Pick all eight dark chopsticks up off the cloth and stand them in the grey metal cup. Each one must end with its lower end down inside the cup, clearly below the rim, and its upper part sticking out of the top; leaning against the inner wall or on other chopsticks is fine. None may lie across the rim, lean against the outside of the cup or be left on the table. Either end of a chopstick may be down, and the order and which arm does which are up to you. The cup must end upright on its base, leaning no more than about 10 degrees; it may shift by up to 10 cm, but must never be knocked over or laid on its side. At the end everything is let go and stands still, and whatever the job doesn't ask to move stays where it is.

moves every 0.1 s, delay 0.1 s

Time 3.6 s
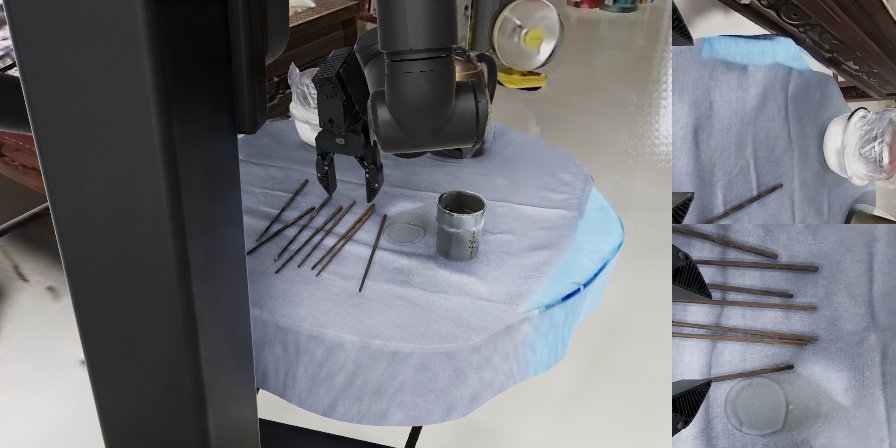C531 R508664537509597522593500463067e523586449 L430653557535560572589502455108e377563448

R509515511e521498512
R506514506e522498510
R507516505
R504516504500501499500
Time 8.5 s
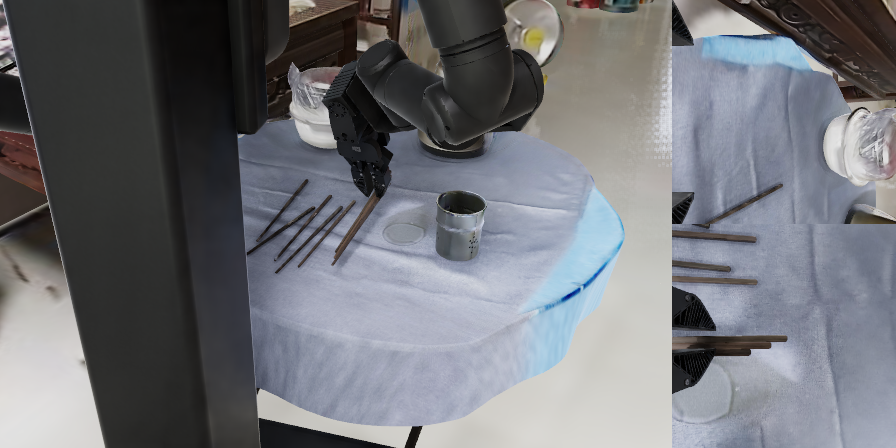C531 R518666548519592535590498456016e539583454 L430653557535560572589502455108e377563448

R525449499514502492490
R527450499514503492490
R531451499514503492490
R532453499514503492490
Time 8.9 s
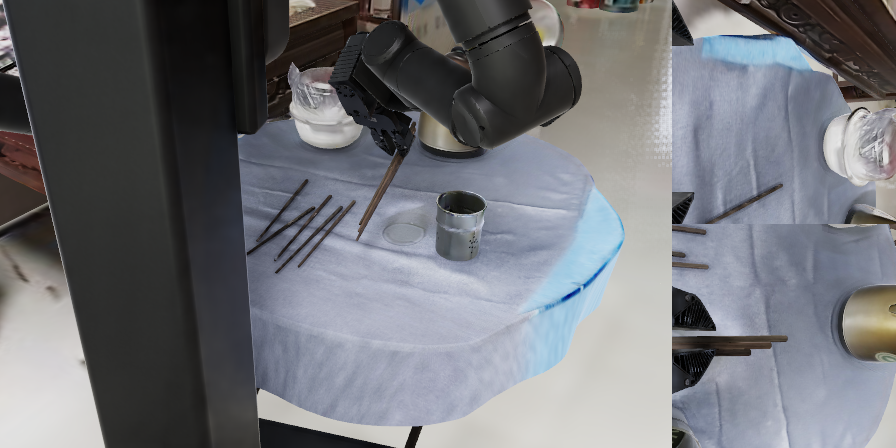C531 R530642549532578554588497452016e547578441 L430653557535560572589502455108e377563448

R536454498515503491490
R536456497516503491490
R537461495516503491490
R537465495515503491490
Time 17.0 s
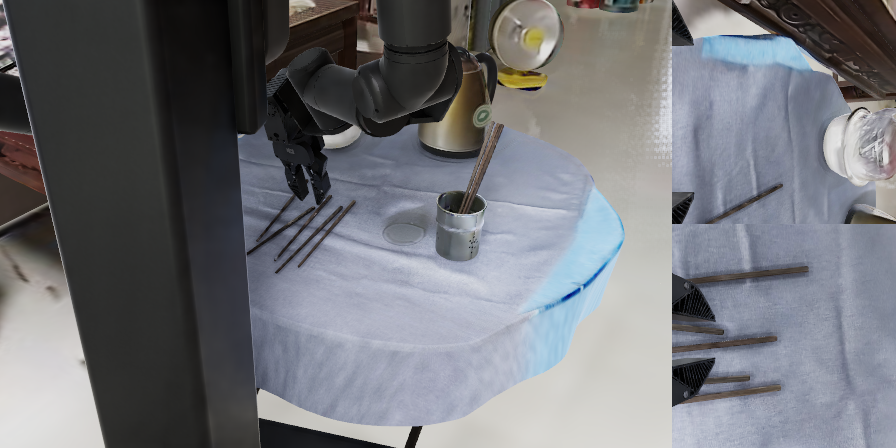C531 R489676559515595527588500452032e519585475 L430653557535560572589502455108e377563448

R499507503497500502500e510495518
R503506504497499500500
R501505502
R499502501
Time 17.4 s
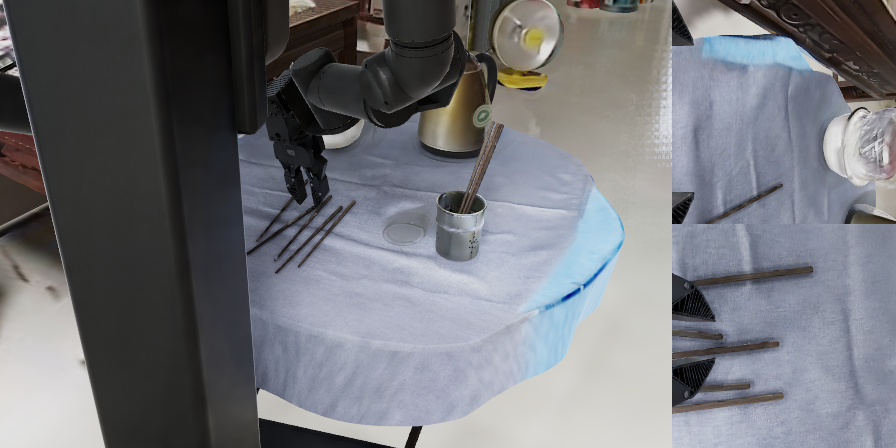C531 R488678560513596523587500452032e521584480 L430653557535560572589502455108e377563448

Re505498504
Re505498504
R504501500
R503501499
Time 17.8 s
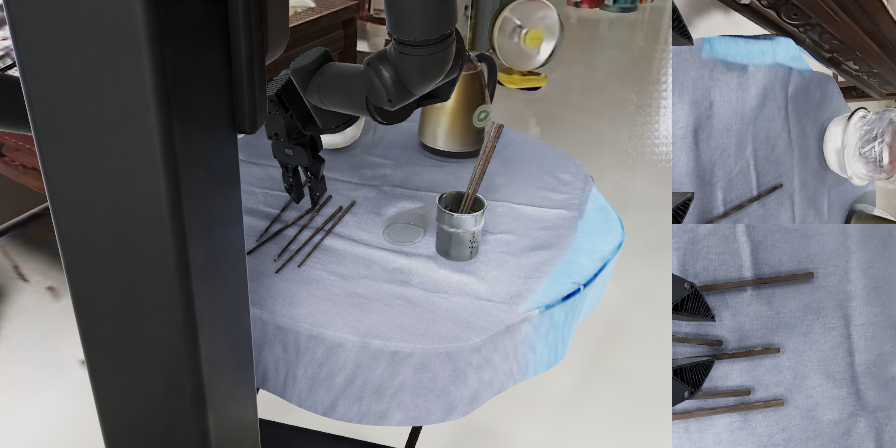C531 R487678560512597523588501452032e522583481 L430653557535560572589502455108e377563448

R502501498
R502501499
hold
hold
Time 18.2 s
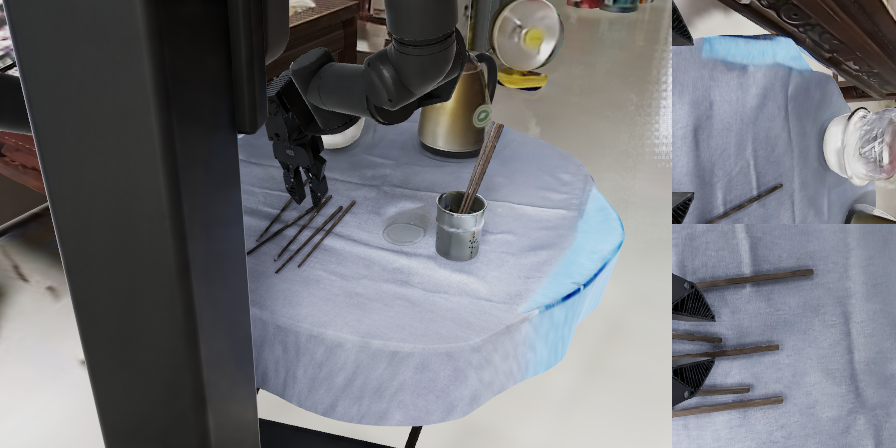C531 R488678560513596523588500452032e522583481 L430653557535560572589502455108e377563448

hold
hold
R493498503500496500489
R485496506500492500489
R479494510500490500492
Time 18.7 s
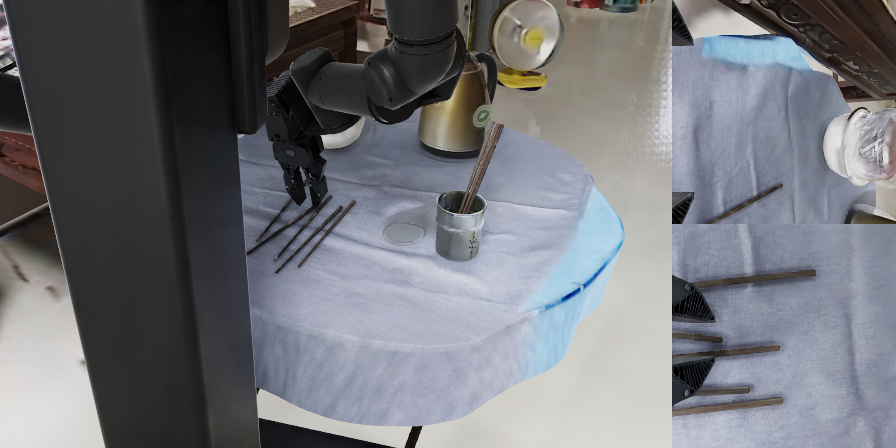C531 R487678560512597523589499455027e522583482 L430653557535560572589502455108e377563448

R479493510500490500500
R482493509501492501500e502493517
R485494507501494501500e504493516
R494497506501495499500
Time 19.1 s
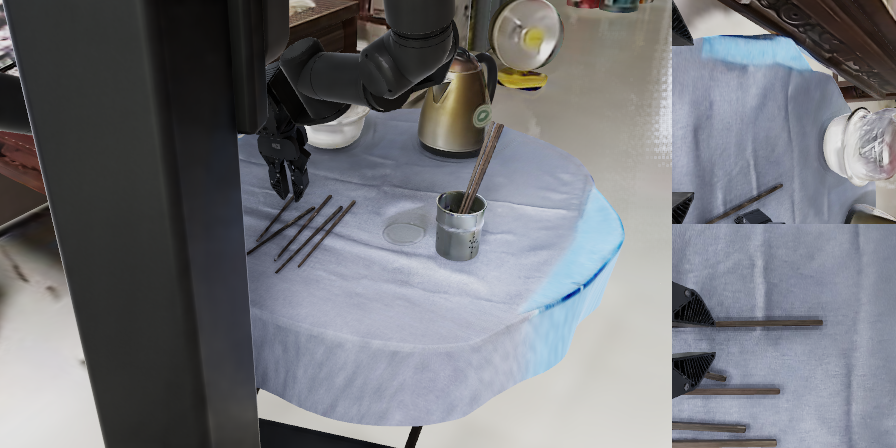C531 R479676563508597524594501465022e521581488 L430653557535560572589502455108e377563448

R496501505500495499500
R494503504500495500500
R492503504500495500500
R493504504500495500500
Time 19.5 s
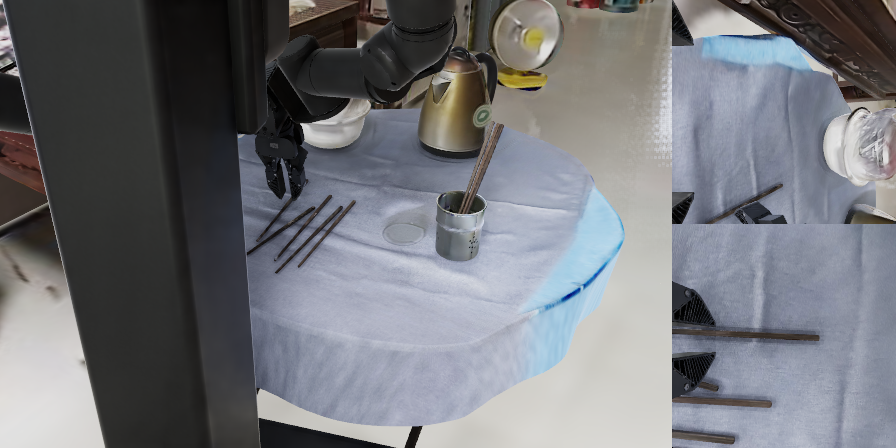C531 R477677565507597524596500471022e521579492 L430653557535560572589502455108e377563448

R493504504500495500500e501493513
R494503504501495500500e503493513
R499500505501496499500
R502500502
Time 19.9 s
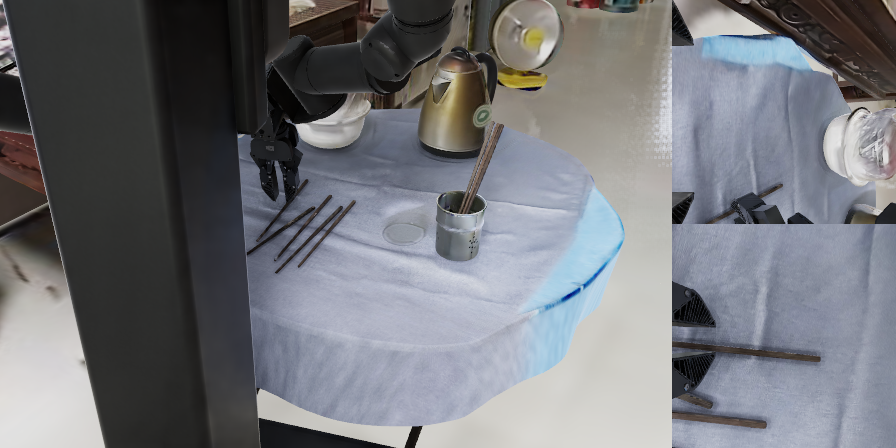C531 R475678566505597525597500478022e521577495 L430653557535560572589502455108e377563448

hold
hold
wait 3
R499502500507500498500
R499505500514500497500
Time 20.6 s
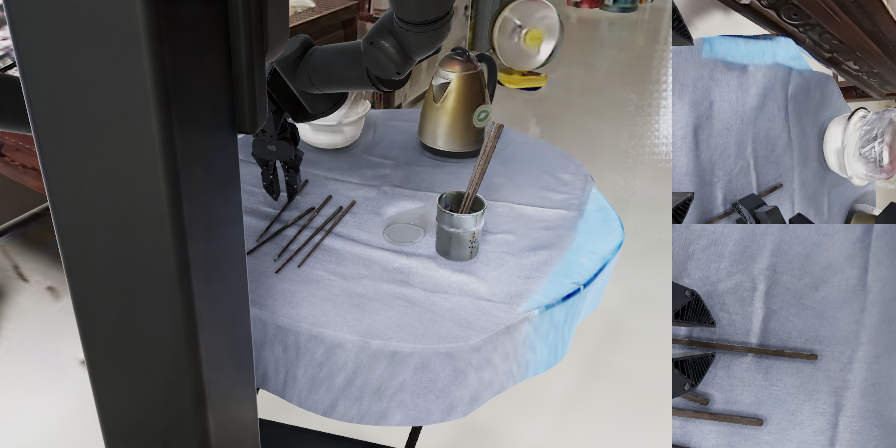C531 R475678567507596527598500478022e521577495 L430653557535560572589502455108e377563448

R496509494509500499500
R498510493
R500507500
R499505500
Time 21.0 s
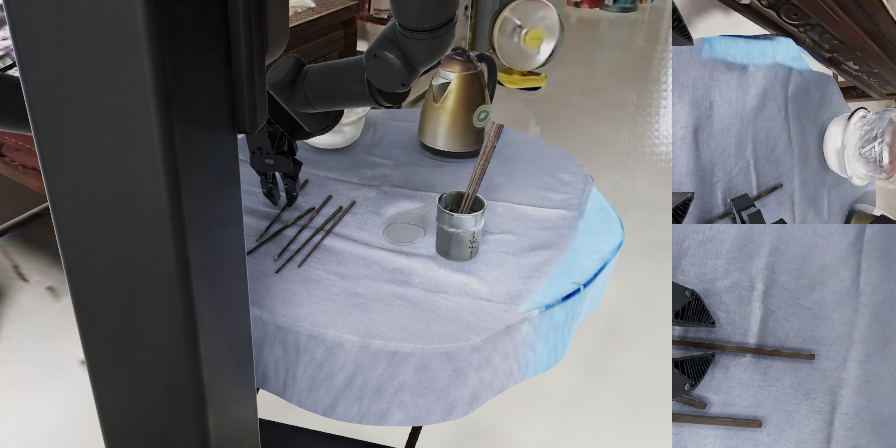C531 R475681566508593537598500478022e521579491 L430653557535560572589502455108e377563448

R498502500
Re501498504
Re502498504
hold
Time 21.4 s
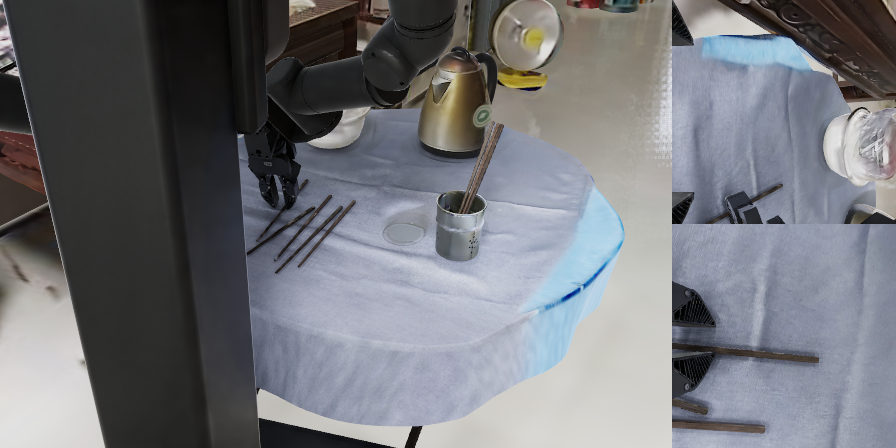C531 R474682566508593537598501478022e521579491 L430653557535560572589502455108e377563448

R503500501
hold
hold
hold
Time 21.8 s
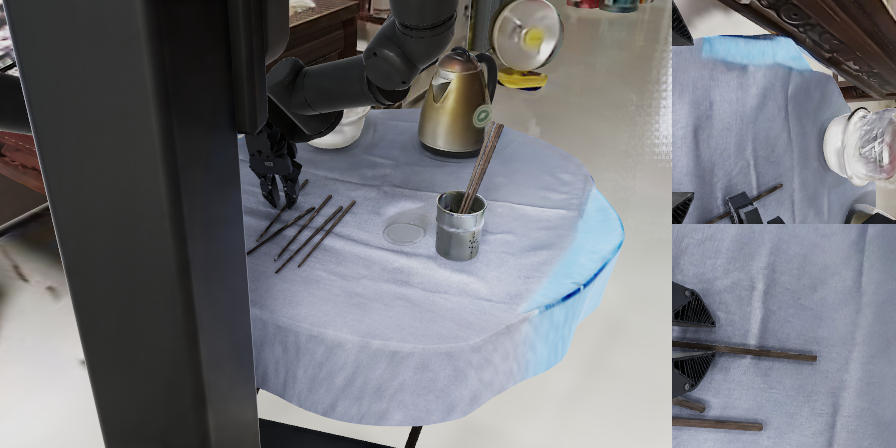C531 R475682566508593537598500478022e521579492 L430653557535560572589502455108e377563448

hold
R500500499500500500478
R500500499500500500478
R500500499500500500486
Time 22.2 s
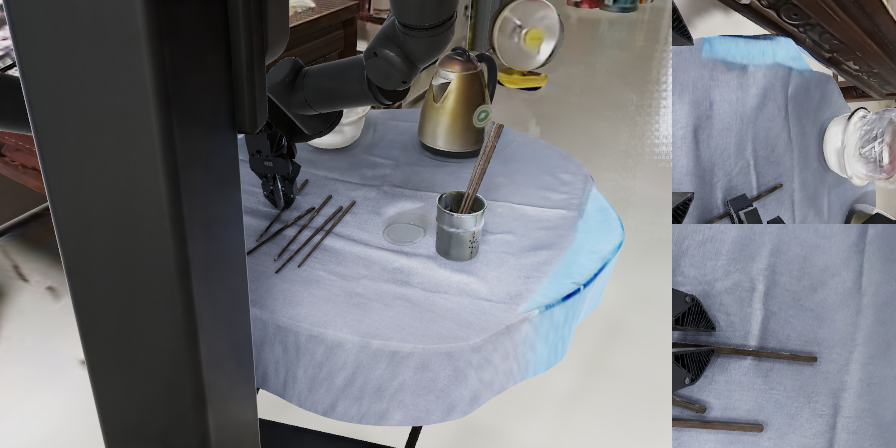C531 R475682566508593537598500478009e521579492 L430653557535560572589502455108e377563448

hold
R504486499503501498500
R507473499506502497500
R513460497511503496497
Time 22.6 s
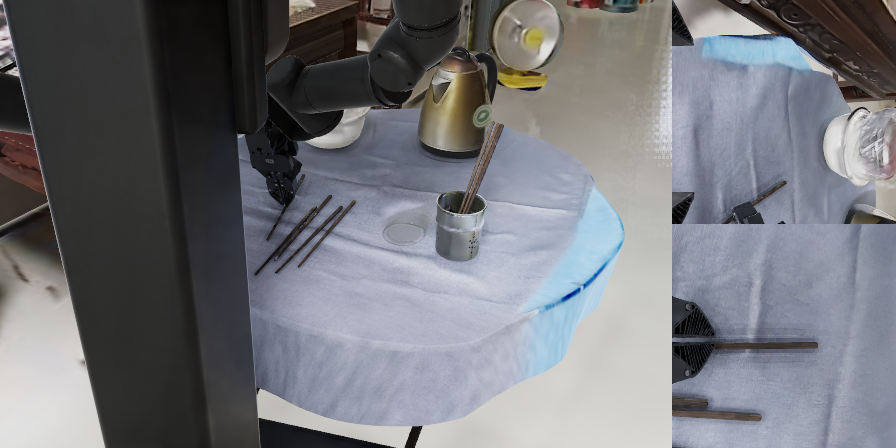C531 R476678566511591539597499476004e524579490 L430653557535560572589502455108e377563448

R521453494515505494497
R528454489516505494497
R531457486515504495497
R537460485514505494497
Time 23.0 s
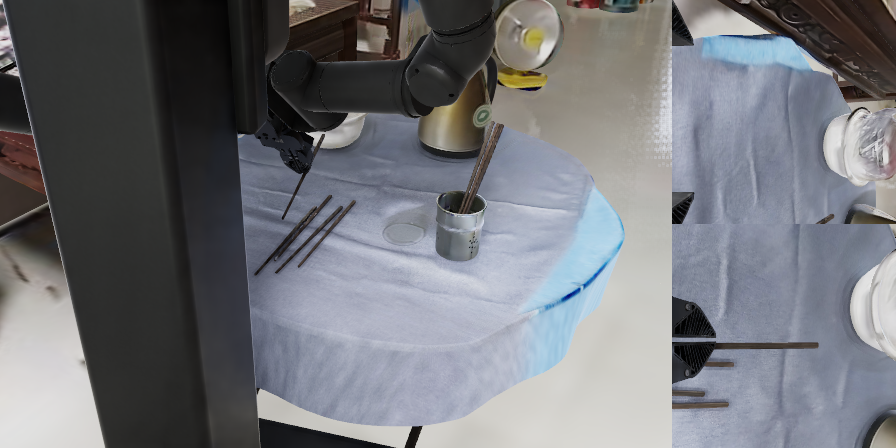C531 R487660565522580556595495469004e536581480 L430653557535560572589502455108e377563448

R539463486513505494497
R540466485513504495497
R543468484513504495497e525494461
R538475484511504495497e518496462
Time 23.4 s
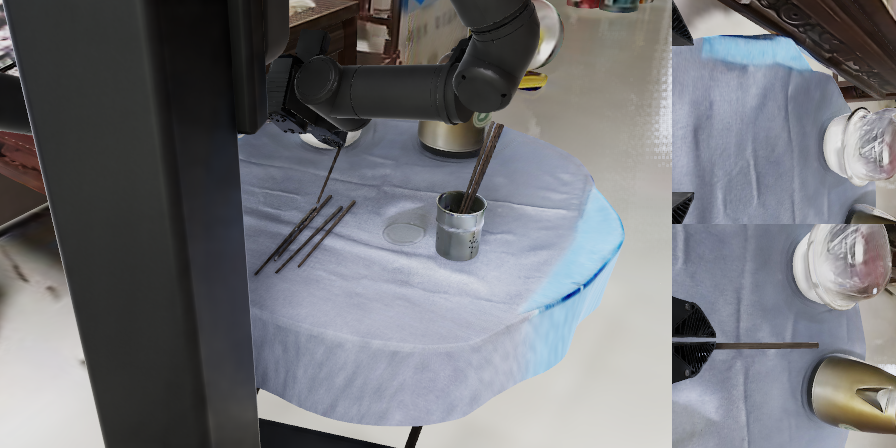C531 R504644560533564569592494461004e549578470 L430653557535560572589502455108e377563448

R533482485508504496497
R531483488508503497497
R520489493505502498497
R520490492505502498497e504497477
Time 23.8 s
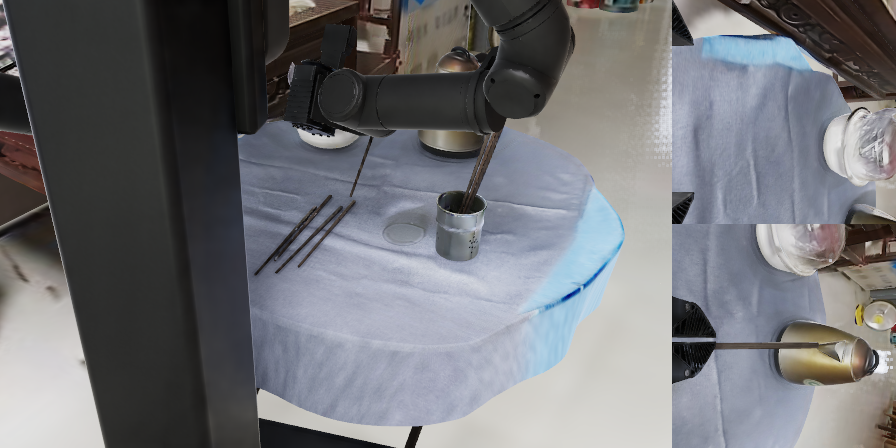C531 R517636555540553575590494456004e555576459 L430653557535560572589502455108e377563448

R525485491508503497497e504496472
R534487486508504496497
R521492491505502498497
R521492492505502498497
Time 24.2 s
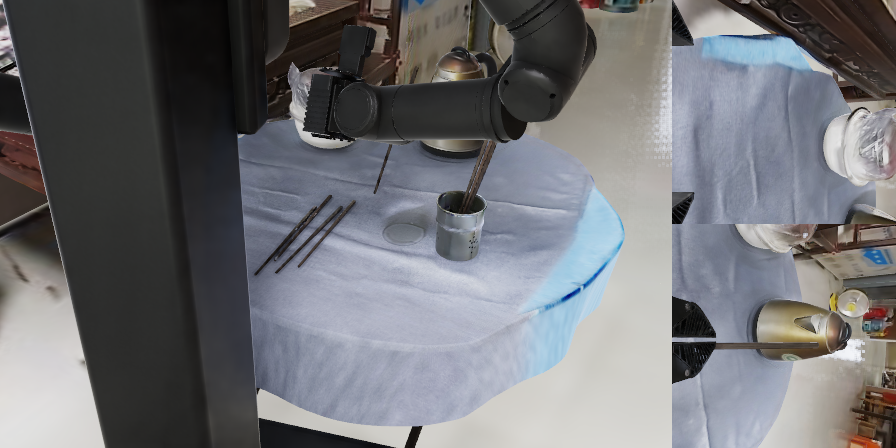C531 R528631551545543578588494453004e558574450 L430653557535560572589502455108e377563448

R526488491508503497497e502494477
R533488487509503496497e502493473
R523495488505503497497
R524496489505503497497
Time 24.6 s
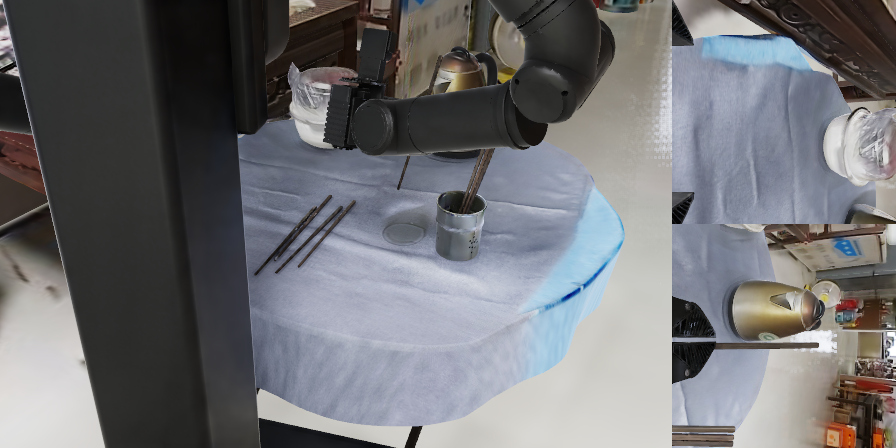C531 R536626548549534581586497450004e560571444 L430653557535560572589502455108e377563448

R529492488509503496497
R533494486509503495497e499495482
R522497489505502497497e495498484
R519499490505503498497
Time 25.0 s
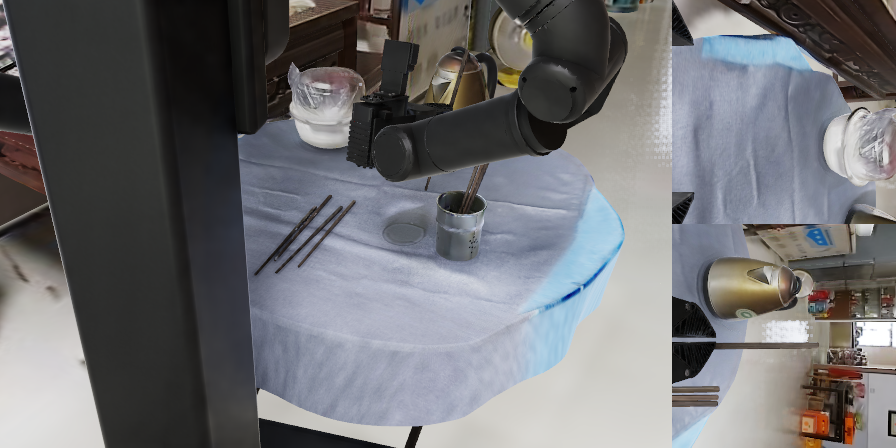C531 R548624543553521582584497446004e561569439 L430653557535560572589502455108e377563448

R517498491506503497497
R515500492505502497497
R512499494504502498497
R510499495503501499497e492502492
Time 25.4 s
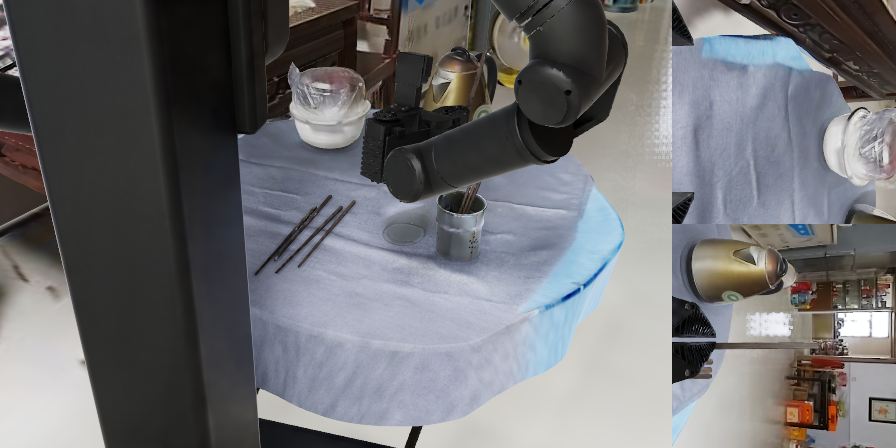C531 R554623540556514581582499443004e559569436 L430653557535560572589502455108e377563448

R508499497503501499497e492502491
R508500495
R507499497502501499497
R507499497503501499497
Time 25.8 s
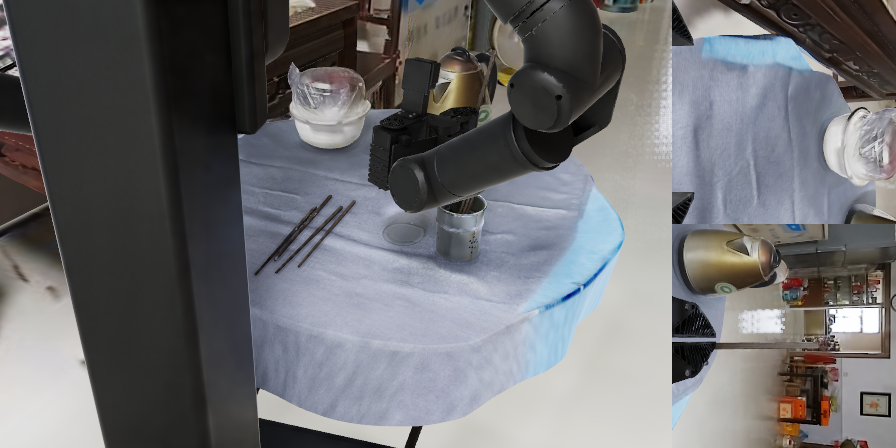C531 R558623538558510581581500442004e557570434 L430653557535560572589502455108e377563448

R507499497502501499497
R503500498
Re494502496
Re494502496
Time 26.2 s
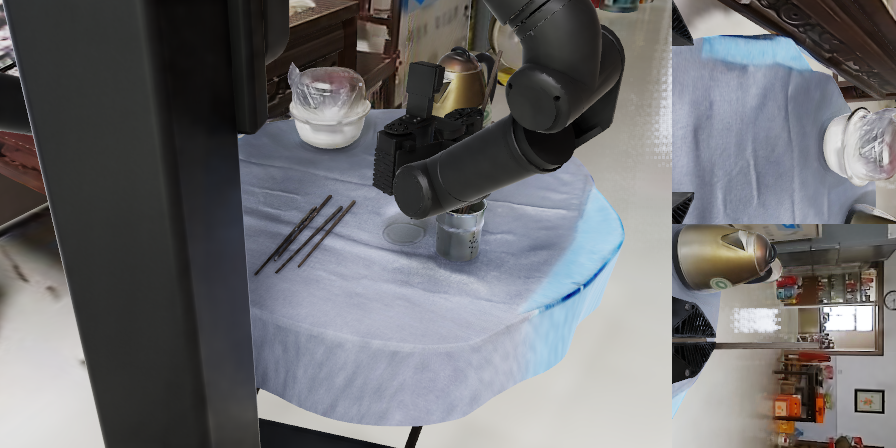C531 R560623537558508581581500442004e557570433 L430653557535560572589502455108e377563448

hold
hold
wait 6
R499512499
R499525499
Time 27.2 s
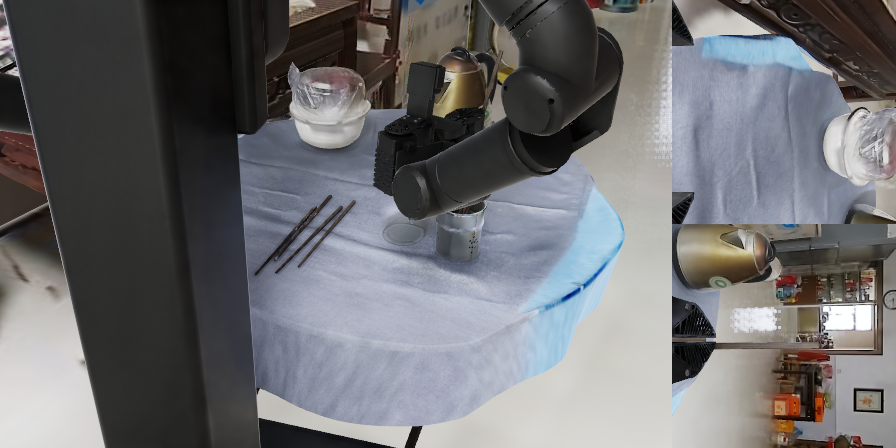C531 R560623537559507581581500441004e555571433 L430653557535560572589502455108e377563448

R499534497
R497533497
R497529497
R498516499
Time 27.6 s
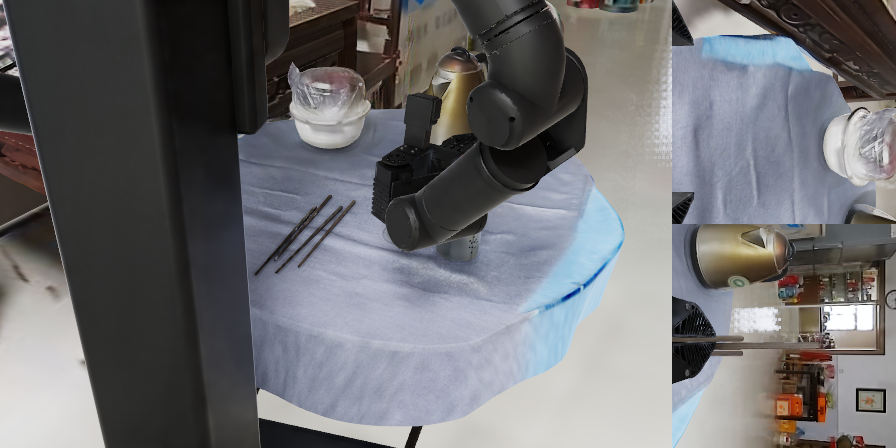C531 R559635536559508581581500441004e548576436 L430653557535560572589502455108e377563448

R499513499
R499513499
R498514498
R499511499e485507506
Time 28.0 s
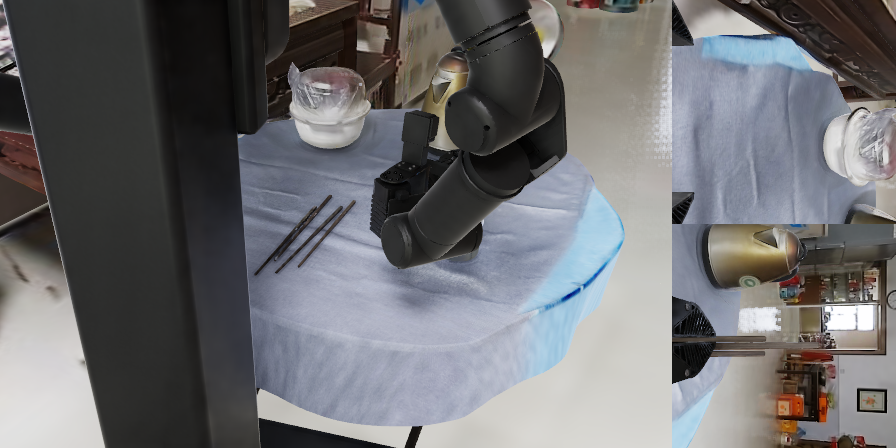C531 R559641535559508581581500441004e542579439 L430653557535560572589502455108e377563448

R499509499e487506505
R501508498
R501508499
R501507500
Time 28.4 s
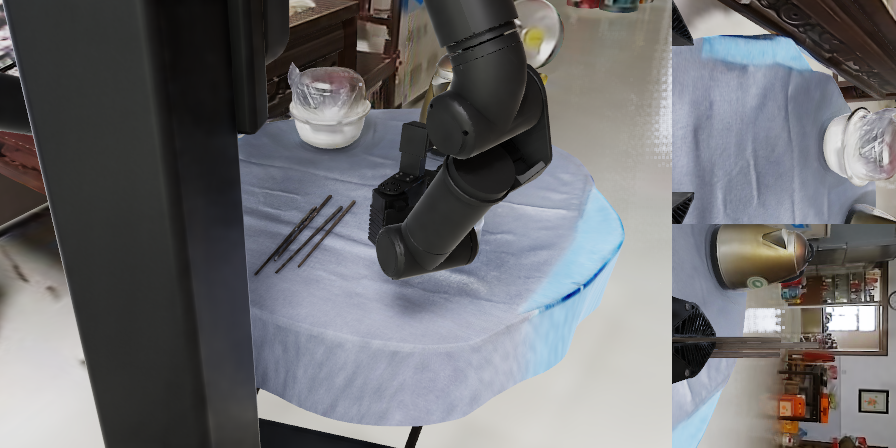C531 R558645534558508581581500442004e538581440 L430653557535560572589502455108e377563448

R501507499
R500504500
hold
hold
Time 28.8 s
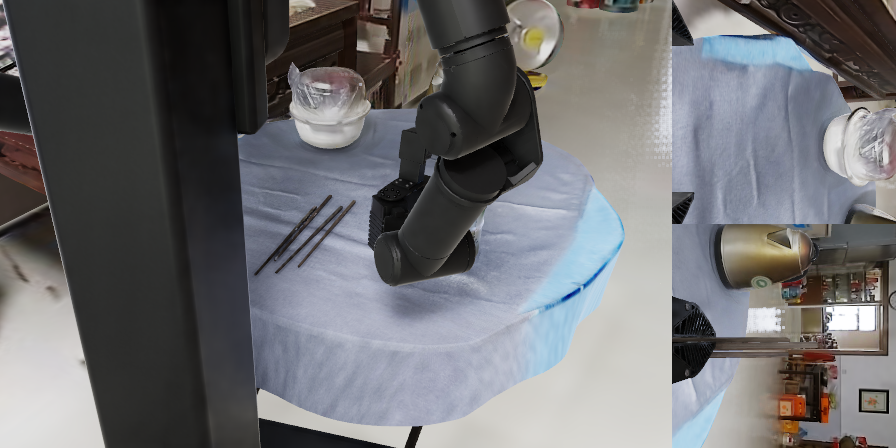C531 R558647534558508581581500441004e536582442 L430653557535560572589502455108e377563448

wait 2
R500500500501500500514
R500500499501500500514
R493499494497500501512
R486498489494499503505
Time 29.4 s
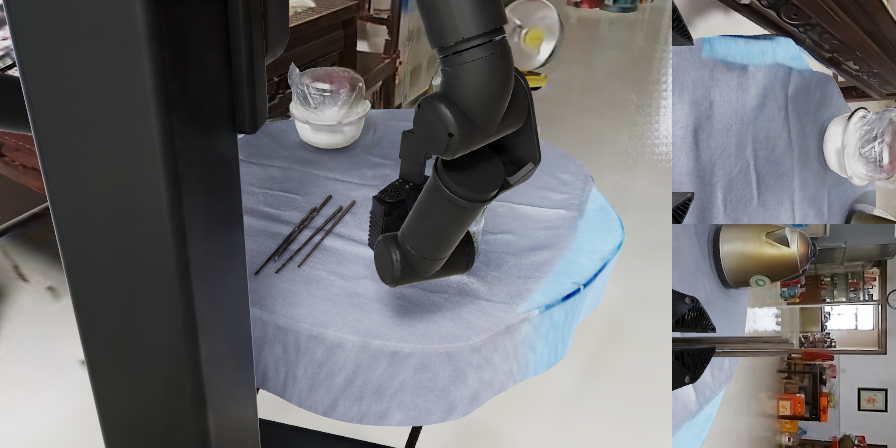C531 R558647534559508580581500441014e536582442 L430653557535560572589502455108e377563448

R475500489490497506500
R469503492486497508500
R464503499486497509500
R463504504486497510500
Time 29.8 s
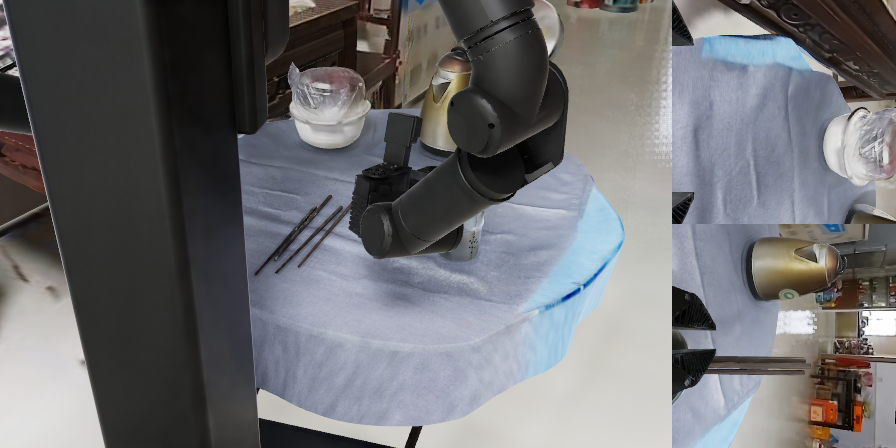C531 R548648531555526579582497443017e543577433 L430653557535560572589502455108e377563448

R475502504491498507500
R477502508493498505500
R472508510489498506500
R471505513491498506500e493504503
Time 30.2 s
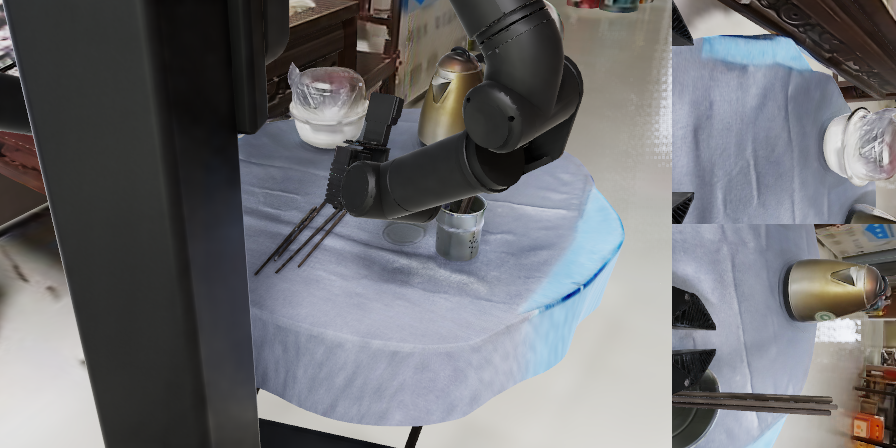C531 R537651533549544575584496447017e546576432 L430653557535560572589502455108e377563448

R471504515492498506500e489507505
R471509515490499506500
R471507518491499506500
R472506520491499506500
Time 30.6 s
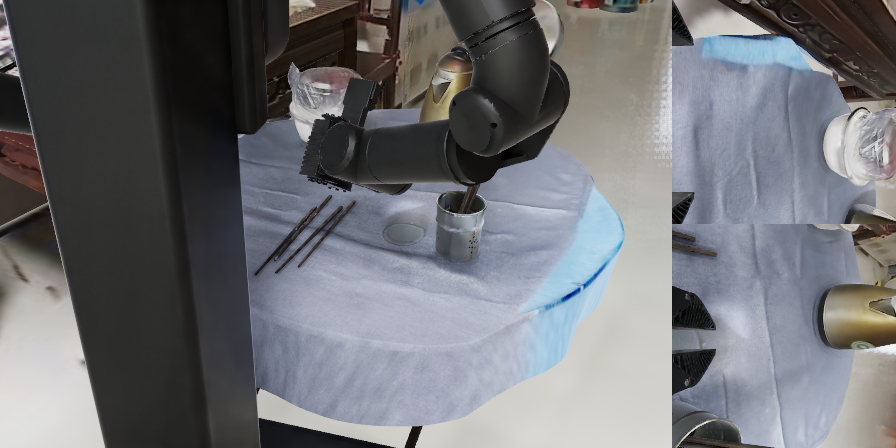C531 R524655538543559569587495450017e543578436 L430653557535560572589502455108e377563448

R472508520491498506500
R473507522492498506500
R474510522491499506500
R474512523490499506500
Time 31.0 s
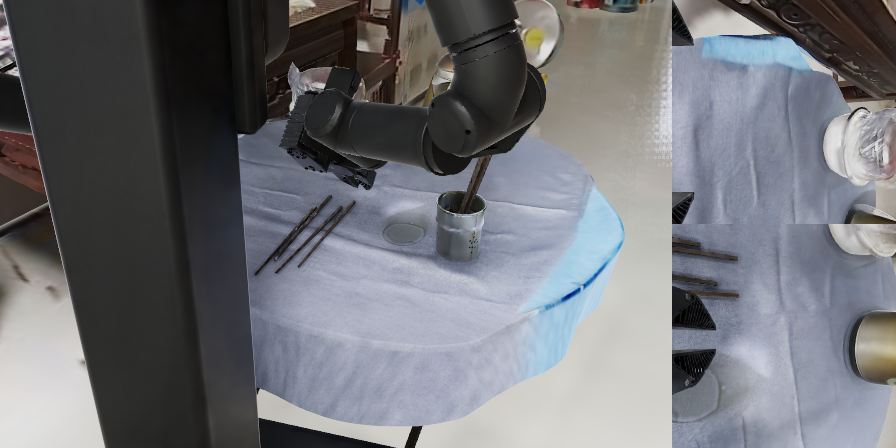C531 R512659545534572560589496454017e538582444 L430653557535560572589502455108e377563448

R477511522490499505500
R478511522490499506500
R477514523489499507500
R483511520491499505500
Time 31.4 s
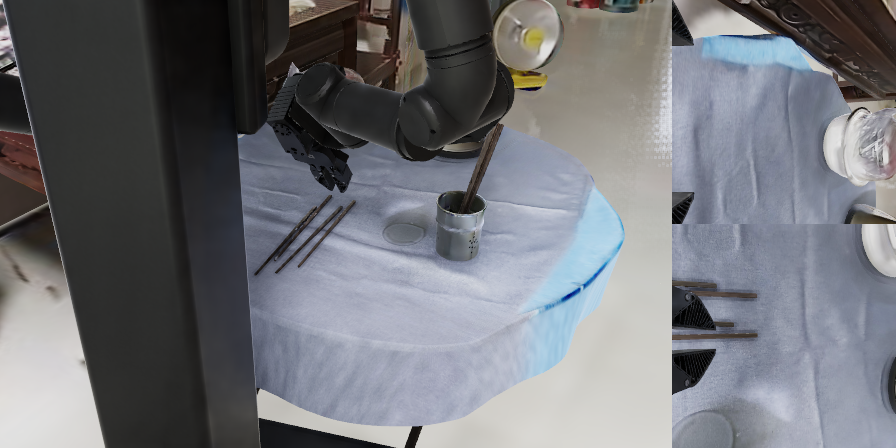C531 R502664551527582550590497456017e532585454 L430653557535560572589502455108e377563448

R487511518491499504500
R489514514490499505500
R491511514492500504500
R495507511495500503500
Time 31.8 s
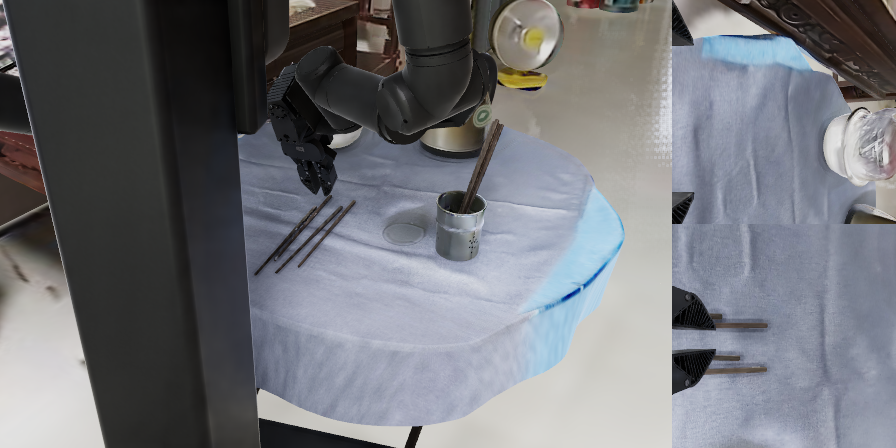C531 R494670557518591536591498460017e526585468 L430653557535560572589502455108e377563448

R496508507495500503500e505495522
R498510505495500502500e508494522
R502509506497499500500
R501507505497499501500
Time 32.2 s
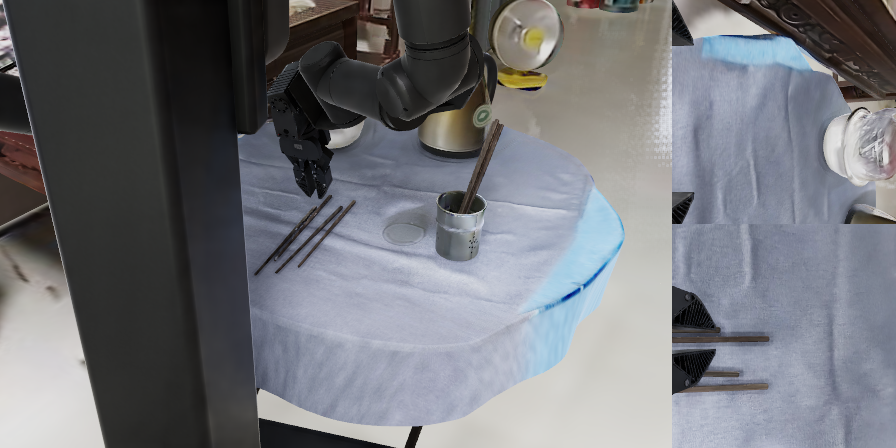C531 R492673560514594530592499460017e526584476 L430653557535560572589502455108e377563448

R498507503496500502500
R498507504496500502500
R499507504497500502500e504494517
R500504503e507494514
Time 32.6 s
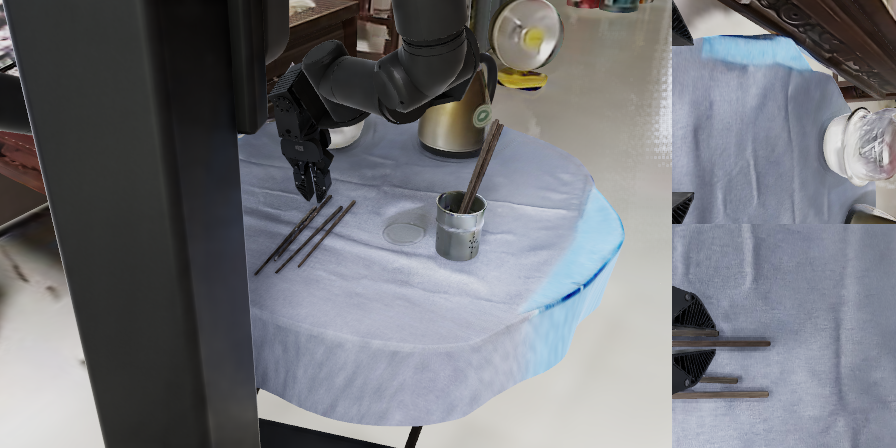C531 R490676561510596525592500461017e526583480 L430653557535560572589502455108e377563448

R504502503
R503502501
R502502500
R502502500
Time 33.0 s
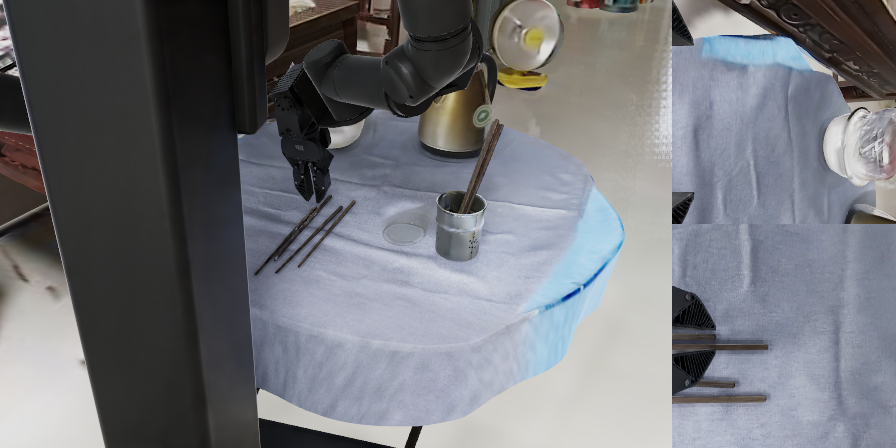C531 R490676562510596524592500462017e528582483 L430653557535560572589502455108e377563448

R502502500
hold
hold
hold
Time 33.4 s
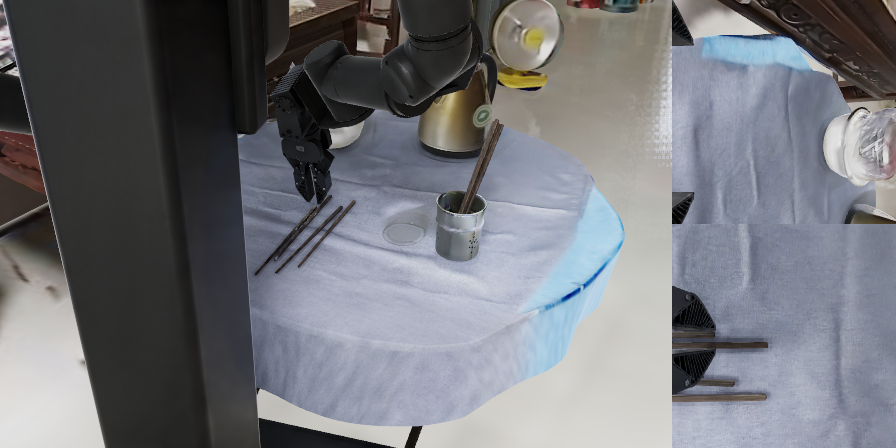C531 R491677562510596524592500461017e528582484 L430653557535560572589502455108e377563448

hold
R502503506
R505506511
R505505513
R504504510
R502503508e502494514
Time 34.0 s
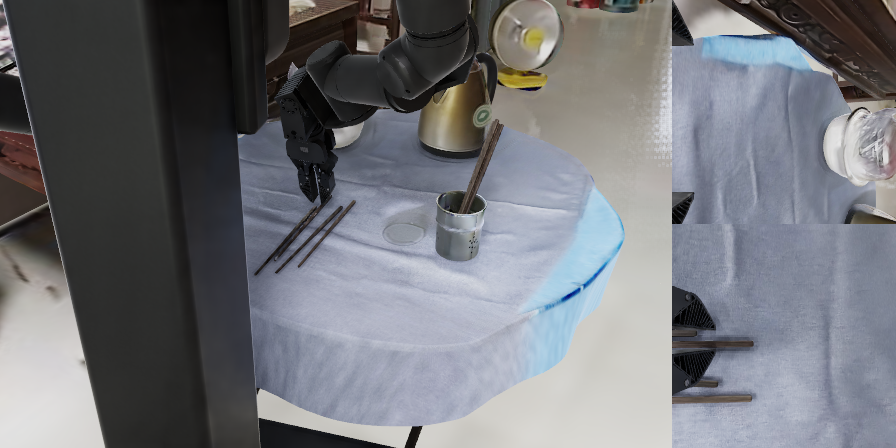C531 R493679565510596524592500461017e527580487 L430653557535560572589502455108e377563448

R502503506e504494513
R504504505
R503507501
R500508499
